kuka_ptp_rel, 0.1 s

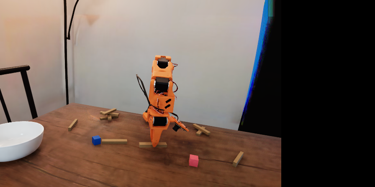R joints -10 14 6 70 18, 217 34 40, 0 -2 -100, -91 -40 1, 11. Camera 635 88 275, -94 -23 -24, -26 96 8

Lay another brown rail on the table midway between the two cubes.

PTP_REL {A1 2.12, A2 0.47, A3 1.15, A4 -1.78, A5 2.36}
GRIP(0.0)
